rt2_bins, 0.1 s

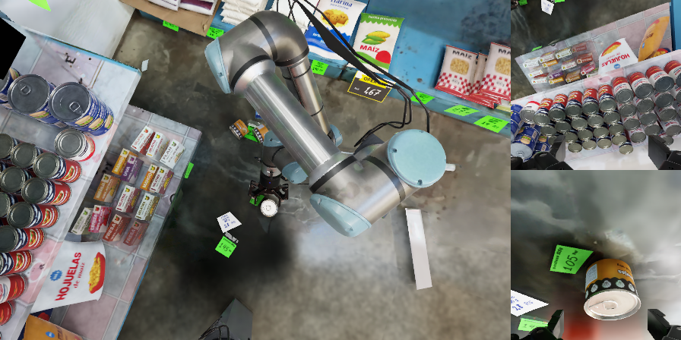R 178 -95 73, -37 53 -76, -83 -56 1, 88. L 373 367 918, 47 1 -88, -1 100 0, 88. Camera 153 -4 1340, 11 -13 -99, -77 -64 0

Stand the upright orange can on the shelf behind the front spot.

0 128 128 128 128 128 128 0 128 128 128 128 128 128 0
